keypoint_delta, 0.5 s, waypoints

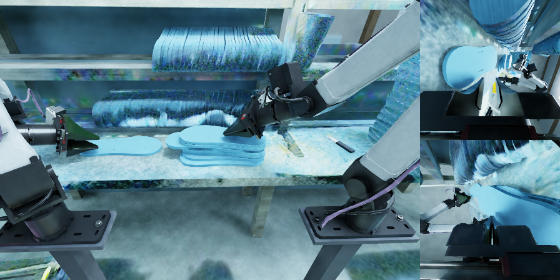R 56 313 512, -72 51 47, 57 82 -3, 0. L -342 356 515, 74 34 58, 38 -92 6, 29. Camera 407, 1 56 83, 100 -1 0

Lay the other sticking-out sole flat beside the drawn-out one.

R500499502503498507503498507 L567494504493487512492487520
